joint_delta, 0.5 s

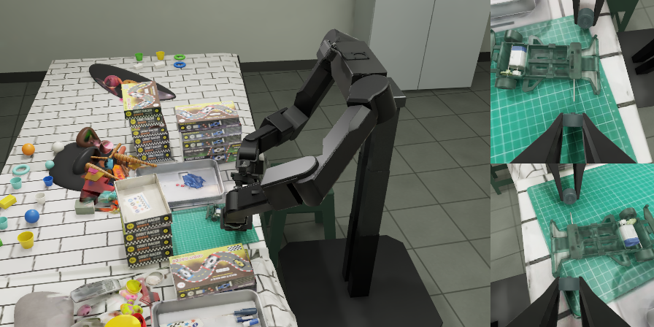R joints -26 7 47 -81 -27 31 48, 389 118 27, 18 72 -66, 97 -26 -2, 19. L joints 68 -46 -100 67 24 -57 13, 423 246 28, -8 -61 -79, -99 14 0, 20. Camera 545 1630 1222, -9 -82 -56, -99 11 0

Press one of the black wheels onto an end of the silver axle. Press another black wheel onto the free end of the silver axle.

R455498515568488563466493 L495506498494492504508489
